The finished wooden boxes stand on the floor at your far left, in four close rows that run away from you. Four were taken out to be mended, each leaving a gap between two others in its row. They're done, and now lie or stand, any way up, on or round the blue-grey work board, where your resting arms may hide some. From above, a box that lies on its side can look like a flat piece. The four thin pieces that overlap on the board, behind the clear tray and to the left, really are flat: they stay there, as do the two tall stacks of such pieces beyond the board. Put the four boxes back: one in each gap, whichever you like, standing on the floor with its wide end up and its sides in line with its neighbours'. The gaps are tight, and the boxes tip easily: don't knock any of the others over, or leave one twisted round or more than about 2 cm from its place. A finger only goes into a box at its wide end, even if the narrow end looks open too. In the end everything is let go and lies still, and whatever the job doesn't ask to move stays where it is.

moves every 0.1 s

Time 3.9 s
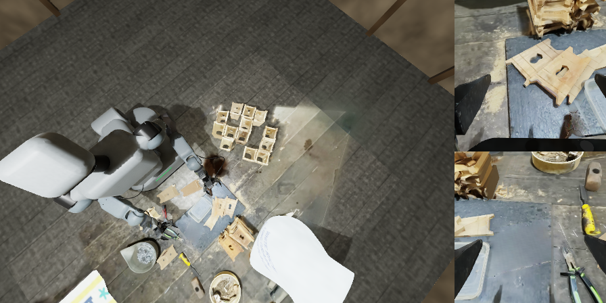C580 R409803149566556450439502421102e283750233 L485804225551554434421500439102e393753345

R500500507500497501500
R500501513500494503500
R499502529501486506500
R498501541501480507500
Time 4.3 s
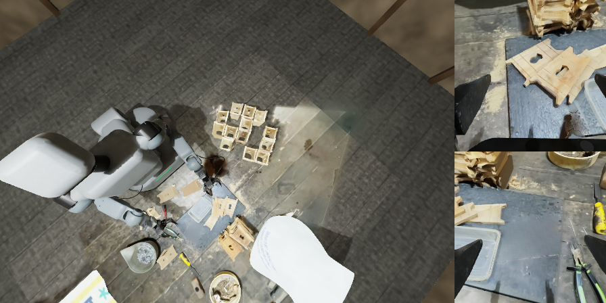C580 R409803158569560460451499413102e278746227 L485804225551554434421500439102e393753345

R497503551500475509500e469470458
R498505558501472511500e474469449
R498510560501471511500
R499512558501472510500
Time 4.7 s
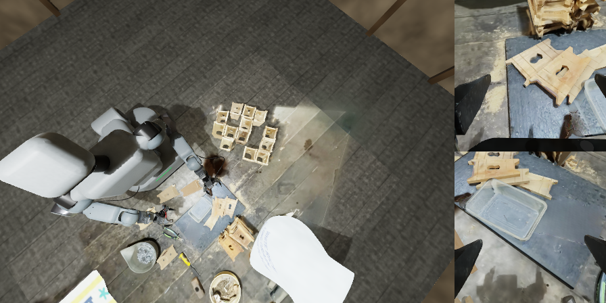C580 R407807181569571489489496401102e270735209 L485804225551554434421500439102e393753345

R497521558501472511500
R498524558501472510500
R497531557501473511500e522503458
R497535555501473511500e530510462
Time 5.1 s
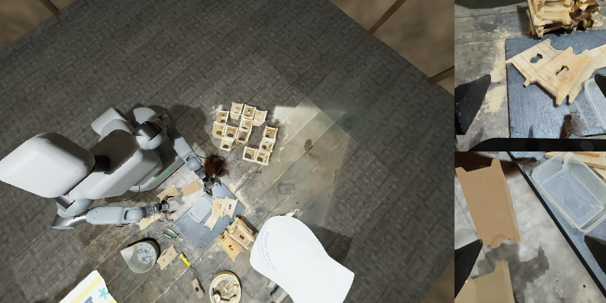C580 R405817205556581517530499405102e276735193 L485804225551554434421500439102e393753345

R502538546500478508500
R508540536500484506500
R513540527501491504500
R518540516500497502500
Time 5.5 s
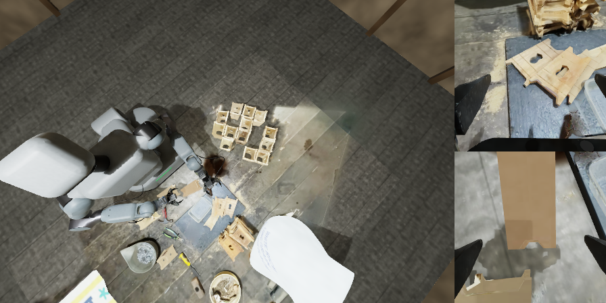C580 R409832219546584527549502413102e288743189 L485804225551554434421500439102e393753345

R514531509
R509522505
R504511500
R501504500
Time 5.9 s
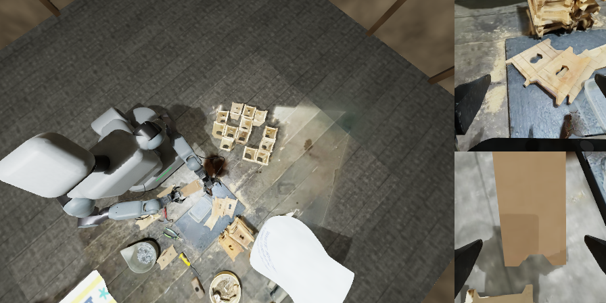C580 R412839221545585527549502413102e293748191 L485804225551554434421500439102e393753345

hold
hold
R503505501
R505509502500499500500
R505510502
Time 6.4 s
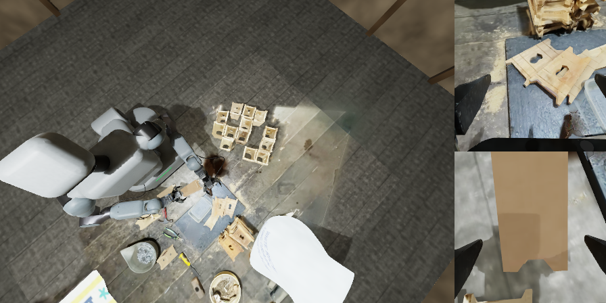C580 R413841221545585528549502413102e295749192 L485804225551554434421500439102e393753345

R504510501
R504510503
R505511503
R505510502
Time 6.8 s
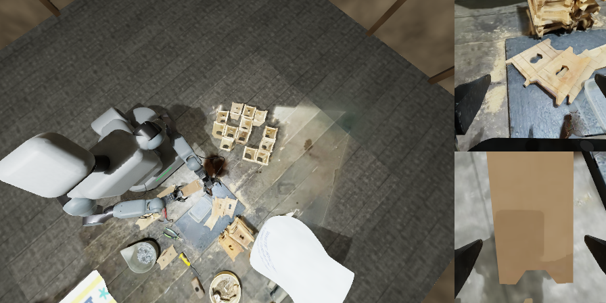C580 R415845222545585528550502413102e297751193 L485804225551554434421500439102e393753345

R504510501
R504510502
R505510502
R505510502
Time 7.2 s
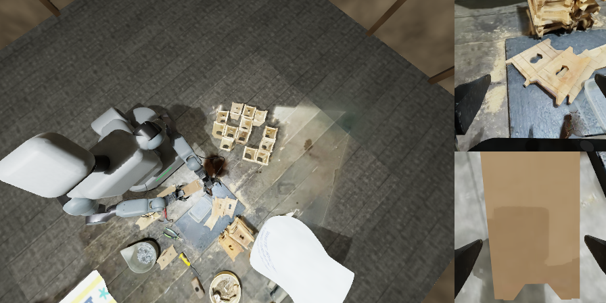C580 R417849224545585528550502413102e300753194 L485804225551554434421500439102e393753345

R505510502
R504511502
R504510503
R503507501500500500460e504505508
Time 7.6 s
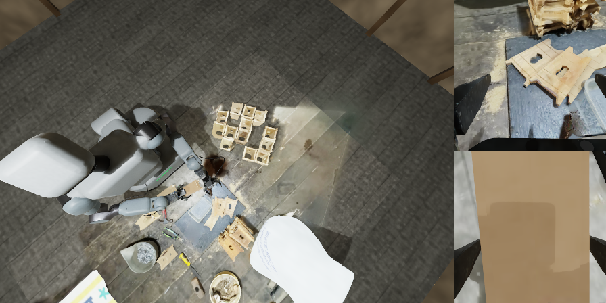C580 R419853224545585528550502413102e302755196 L485804225551554434421500439102e393753345

R502504500500500500460e502504507
R500502500500501501460
R499501500500500501460
R499501501500500500460
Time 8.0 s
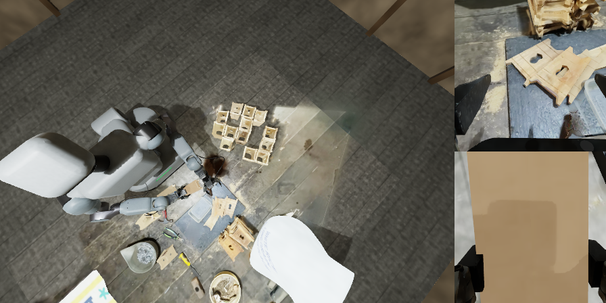C580 R420853224545585528550502413071e303756197 L485804225551554434421500439102e393753345

R498501500500500500460
R498501500500500500460
hold
hold
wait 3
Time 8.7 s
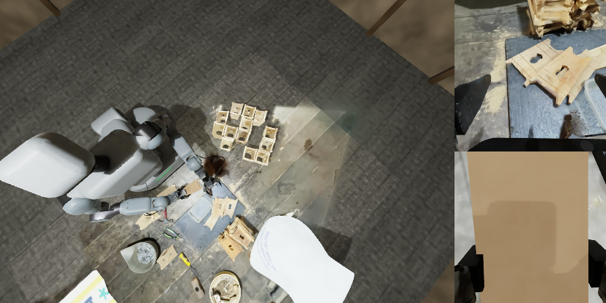C580 R420853225545585528550502413071e303755197 L485804225551554434421500439102e393753346

R499493500 L499496503498501503460
R499486500 L498492507496501505460
R506471501501499498490 L499482516492502509460
R512459502501499496490 L497475521488503514464e513479533
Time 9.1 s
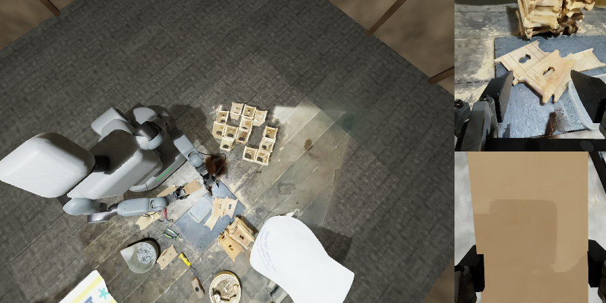C580 R419847225544585528550502413071e301754196 L482799228542553426420483442054e393750350

R531454501502496489490 L500473529487503516476e515474537
R546453501504494483490 L497475530486504517488
R556458498504493480490 L498483533485504519500
R560462498505491478490 L498492536484504521500e512477525
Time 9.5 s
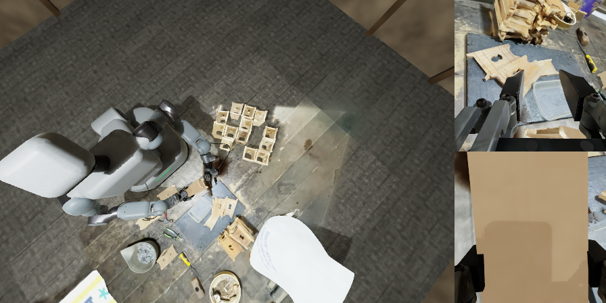C580 R437830226560570538558495419070e305754193 L479788238523541412426448457037e397741361

R562470498505491477490 L500502535486503519500e517478523
R561478495505492478490 L499509532489503517500
R556486497505492480490 L499509523493502512500
R552492495504493481490 L502508515496500507500
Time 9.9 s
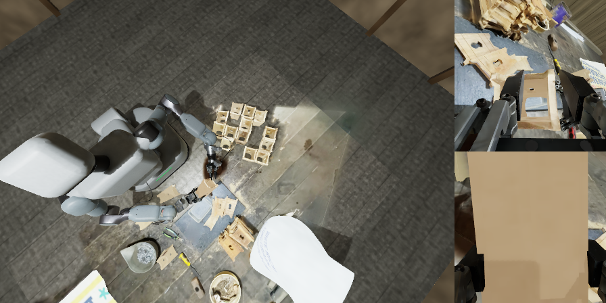C580 R461821226573545552564480426070e320758192 L478789248511530405438428470037e403735367

R537497496503495488490 L500503507498500504500e512491508
R524500496502497493490 L501503503e513489510
R512498498501499496490 L499503501
R505498499 L499502501
